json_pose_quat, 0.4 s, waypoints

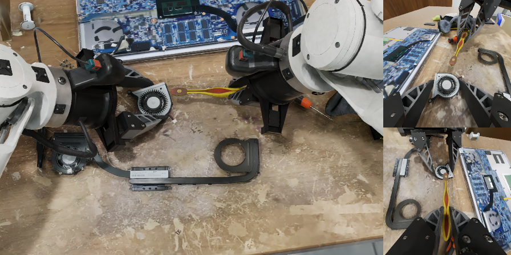R 465 -107 44, 27 41 -87, 96 -20 20, 12. L 488 15 10, 13 -75 -65, -98 -17 0, 53. Camera 106 19 790, 39 -7 -92, -17 -99 0
{"right": {"position": [0.465, -0.107, 0.044], "rotation": [0.071, -0.734, -0.630, -0.243], "gripper": 0.012}, "left": {"position": [0.488, 0.015, 0.010], "rotation": [0.269, 0.696, -0.584, 0.321], "gripper": 0.053}}

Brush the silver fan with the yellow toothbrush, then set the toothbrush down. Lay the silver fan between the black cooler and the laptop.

{"right": {"position": [0.458, -0.117, 0.048], "rotation": [0.070, -0.740, -0.623, -0.244], "gripper": 0.000}, "left": {"rotation": [0.269, 0.695, -0.585, 0.321], "gripper": 0.066}}
